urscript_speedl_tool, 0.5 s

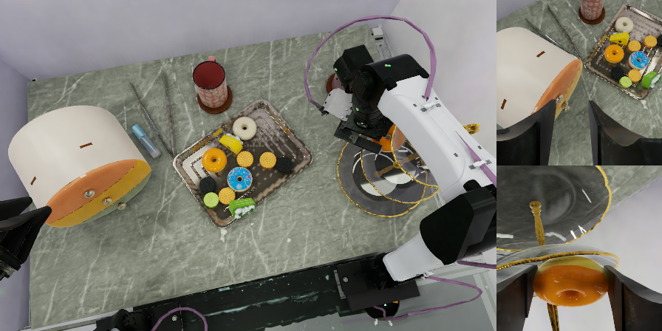R 318 611 238, 37 93 5, 46 -23 85, 68. L -305 386 42, 32 42 85, 93 0 -36, 34. Camera 761, 0 97 26, 100 0 0

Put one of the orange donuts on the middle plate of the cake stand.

speedl(in_tool([-0.003, -0.004, 0.004, 0.00, 0.00, 0.00]), a=5) # right
rq_move(76) # right
speedl(in_tool([0.000, 0.000, 0.000, 0.00, 0.00, 0.00]), a=5) # left
rq_move(153) # left
